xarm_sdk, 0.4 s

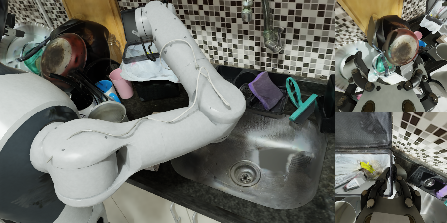R 564 -43 201, 58 35 -73, 51 -86 0, 6. L 357 445 335, 75 -31 -58, -39 -92 -1, 121. Camera -140 -598 731, 54 50 -68, 51 -83 -21
right.set_servo_cartesian([564.1, -43.3, 200.9, -180.0, -42.9, 30.8])
right.set_gripper_position(46)
left.set_servo_cartesian([356.9, 444.8, 335.3, -178.6, -54.4, -24.1])
left.set_gripper_position(850)

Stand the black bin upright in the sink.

right.set_servo_cartesian([555.2, -47.9, 257.2, -178.5, -43.9, 29.8])
right.set_gripper_position(0)
